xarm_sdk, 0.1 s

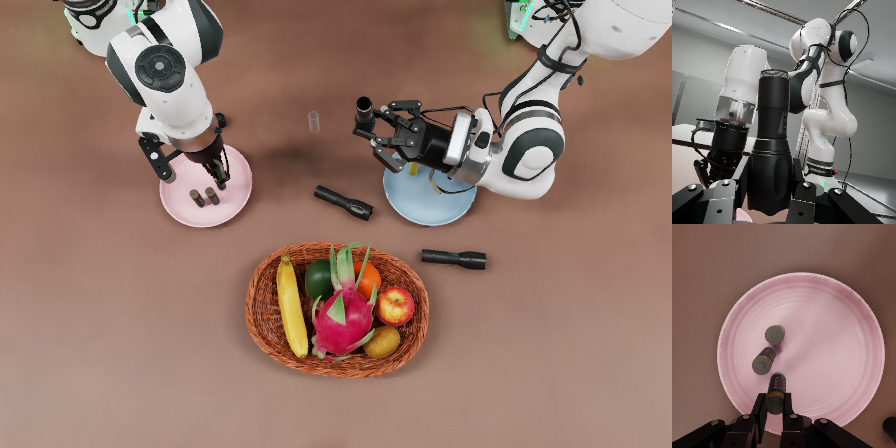R 412 -225 96, 0 -3 -100, -83 -56 2, 18. L 385 68 244, -23 -93 27, -94 29 20, 38. Camera 856 33 1050, -33 -2 -94, 0 100 -2
right.set_servo_cartesian([412.2, -225.1, 96.0, 178.9, -1.5, -56.0])
right.set_gripper_position(169)
left.set_servo_cartesian([384.8, 68.0, 244.4, 35.6, -70.3, 38.8])
left.set_gripper_position(360)

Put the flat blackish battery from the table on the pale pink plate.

right.set_servo_cartesian([411.7, -222.5, 79.9, 179.6, 0.4, -57.0])
right.set_gripper_position(0)
left.set_servo_cartesian([384.7, 68.0, 244.4, 35.6, -70.3, 38.8])
left.set_gripper_position(0)
